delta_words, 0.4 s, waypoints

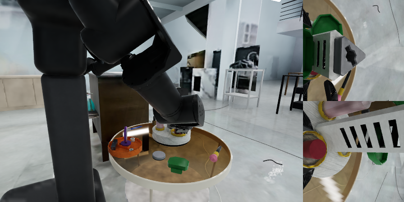R 134 272 696, 10 51 86, 99 0 -11, 58. L 65 135 794, 73 69 -3, -4 0 -100, 78. Camera 377, 0 21 98, 100 -1 0

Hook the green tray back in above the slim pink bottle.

R right 0 tipaway 0 open 1 L left 2 down 4 away 1 tipright 5 close 15
